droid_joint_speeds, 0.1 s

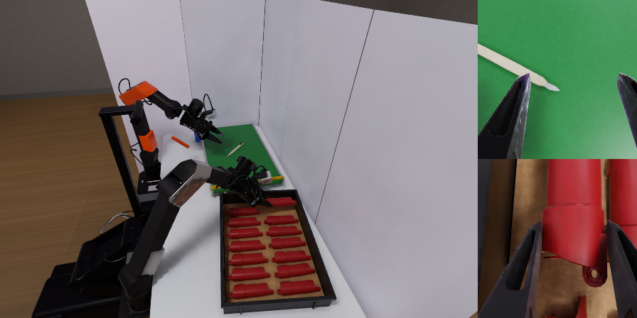R joints 31 123 -84 4 -29 26, 485 -136 67, 78 -9 -62, -13 -99 -1, 40. L joints -20 83 -47 -5 4 -1, 354 219 159, 79 -23 -57, -28 -96 0, 59. Camera 220 -787 781, 17 79 -59, 98 -22 0

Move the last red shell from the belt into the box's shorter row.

[0.01, -0.02, -0.06, 0.08, 0.00, 0.02, 1.00, -0.06, 0.03, -0.05, 0.03, 0.04, -0.03, 0.37]
